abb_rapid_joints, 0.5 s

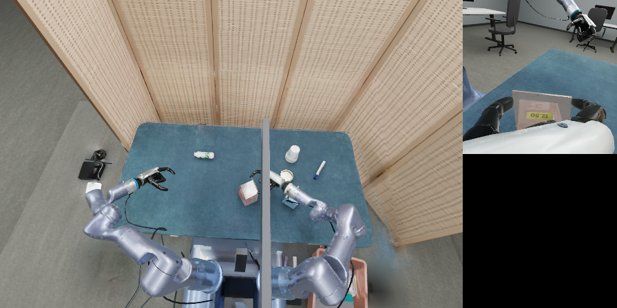R joints 48 -88 9 -59 -111 54 77, 410 -62 169, -39 88 -27, 89 43 13, 77, tips -1 84 132, -10 148 142, -21 78 98, -34 85 78, -49 82 68. L joints -33 -71 12 -34 119 74 -119, 382 356 194, -18 -94 -29, 96 -10 -26, 90, tips -11 74 138, -1 151 141, 12 80 93, 28 85 80, 45 83 72. Camera -24 42 1208, 50 2 -87, 7 -100 2
T_ROB_R: MoveAbsJ [47.9,-88.2,8.8,-58.5,-110.6,54.5,76.9], vmax, fine, tool0;
T_ROB_R: g_MoveTo 77.3;
T_ROB_R: Set_thumb [-1.3,84.0,131.8];
T_ROB_R: Set_index [-9.7,147.5,142.4];
T_ROB_R: Set_middle [-20.9,77.5,98.4];
T_ROB_R: Set_ring [-33.8,85.0,78.0];
T_ROB_R: Set_little [-49.4,82.0,68.4];
T_ROB_L: MoveAbsJ [-33.2,-70.6,11.9,-34.5,118.8,73.9,-118.9], vmax, fine, tool0;
T_ROB_L: g_MoveTo 90.5;
T_ROB_L: Set_thumb [-11.1,73.7,138.3];
T_ROB_L: Set_index [-1.2,151.2,141.2];
T_ROB_L: Set_middle [12.1,80.2,92.9];
T_ROB_L: Set_ring [27.9,85.4,79.9];
T_ROB_L: Set_little [44.6,82.9,71.6];

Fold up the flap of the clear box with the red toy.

T_ROB_R: MoveAbsJ [47.3,-103.4,4.8,-27.7,-114.9,70.9,102.0], vmax, fine, tool0;
T_ROB_R: g_MoveTo 52.1;
T_ROB_R: Set_thumb [-1.3,83.6,132.2];
T_ROB_L: g_MoveTo 95.8;
T_ROB_L: Set_thumb [-11.1,74.0,138.1];
T_ROB_L: Set_index [-1.2,150.7,141.3];
